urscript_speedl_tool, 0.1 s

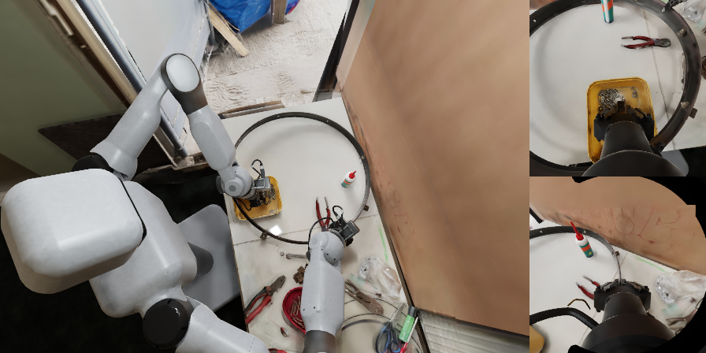R 296 1181 177, 42 84 33, 61 1 -79, 6. L -23 1220 292, 26 96 2, 10 0 -100, 21. Camera 1249, -1 95 31, 100 1 0

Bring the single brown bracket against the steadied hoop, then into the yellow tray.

speedl(in_tool([0.003, -0.002, 0.003, 0.00, 0.00, 0.00]), a=5) # right
rq_move(157) # right
speedl(in_tool([0.003, -0.004, -0.001, 0.03, 0.08, 0.01]), a=5) # left
rq_move(152) # left
